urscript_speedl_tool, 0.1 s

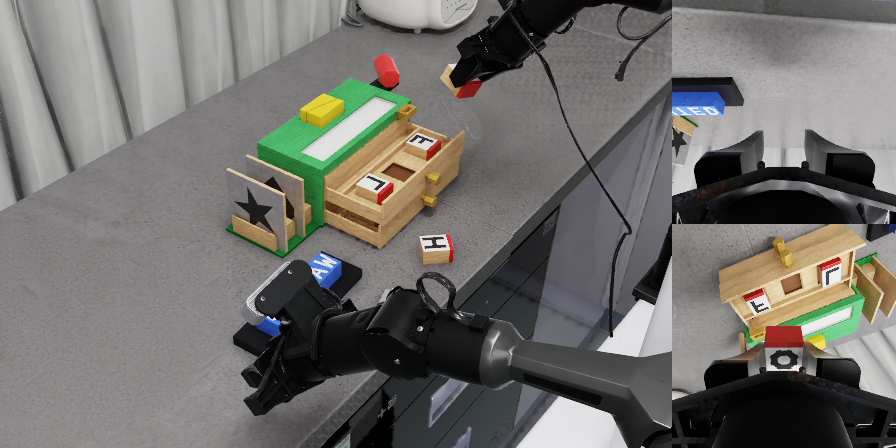R 184 579 1039, -54 79 28, -74 -28 -61, 33. L -75 689 611, -61 67 43, -57 0 -82, 40. Camera 806, 0 63 78, 100 0 0

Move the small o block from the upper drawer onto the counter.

speedl(in_tool([0.095, -0.081, 0.075, 0.24, 0.19, 0.15]), a=5) # right
rq_move(255) # right
speedl(in_tool([0.000, 0.000, 0.000, 0.00, 0.00, 0.00]), a=5) # left
rq_move(138) # left
